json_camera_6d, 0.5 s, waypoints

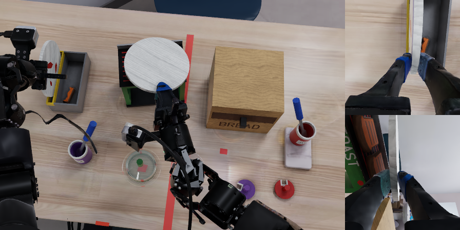R -24 -57 754, -25 -87 42, 10 -46 -88, 7. L -302 -91 852, 3 -9 100, 100 7 -3, 7. Camera 899, 0 -34 -94
{"right": {"position": [-0.024, -0.057, 0.754], "rotation": [-0.962, 0.181, -0.203, 0.100, -0.460, -0.883], "gripper": 0.007}, "left": {"position": [-0.302, -0.091, 0.852], "rotation": [0.066, -0.993, -0.094, 0.997, 0.068, -0.026], "gripper": 0.007}}

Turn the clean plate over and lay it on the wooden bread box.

{"right": {"position": [0.001, -0.066, 0.699], "rotation": [-0.878, -0.009, -0.478, 0.374, -0.635, -0.676], "gripper": 0.000}, "left": {"position": [-0.302, -0.084, 0.864], "rotation": [0.064, -0.994, -0.083, 0.997, 0.067, -0.031], "gripper": 0.030}}
